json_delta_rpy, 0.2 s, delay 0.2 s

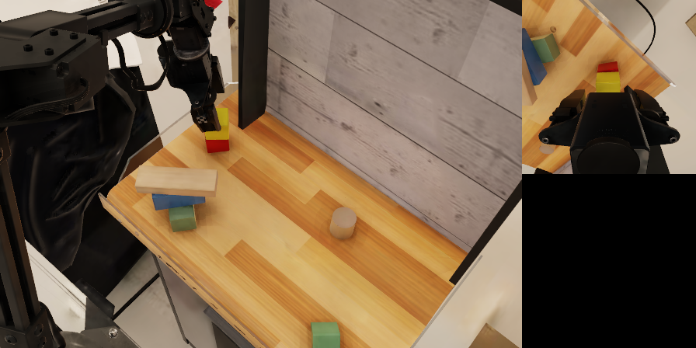R 334 137 82, 9 -12 -99, 78 62 0, 51. Camera 33 -195 597, 42 36 -83, 65 -76 0

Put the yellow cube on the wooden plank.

{"arm": {"position": {"x": 0.0, "y": 0.2, "z": 0.3}, "grip": 1.00}}
